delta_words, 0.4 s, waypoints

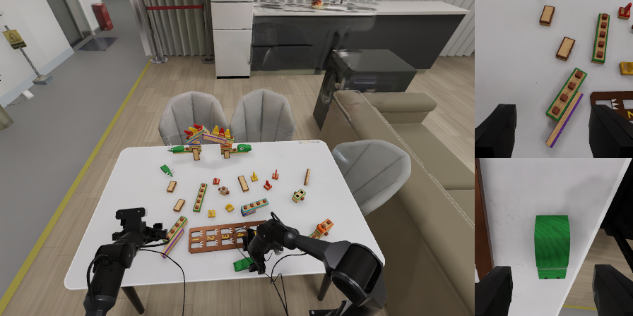R 46 842 280, -25 97 -6, 24 0 -97, 59. L -292 674 322, -6 73 68, 100 1 7, 54. Camera 907, 0 72 69, 100 0 0

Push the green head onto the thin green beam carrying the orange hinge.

R left 4 down 16 tipaway 0 open 1 L right 0 tipaway 0
